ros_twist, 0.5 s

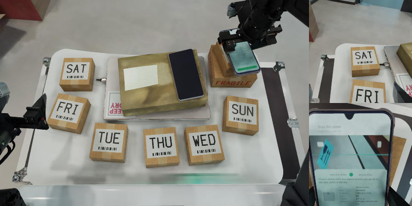R 446 -250 124, 16 2 -99, 19 -98 1, 74. L 245 294 209, 92 -11 -38, -8 -99 9, 88. Camera 3 -1 704, 42 0 -91, 0 -100 0

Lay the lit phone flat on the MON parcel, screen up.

right_twist: {linear: {x: -0.004, y: -0.005, z: -0.004}, angular: {x: 0.01, y: 0.00, z: -0.01}}
right_gripper: {position: 0.088}
left_twist: {linear: {x: -0.010, y: 0.070, z: -0.105}, angular: {x: 0.08, y: 0.91, z: 0.12}}
left_gripper: {position: 0.088}
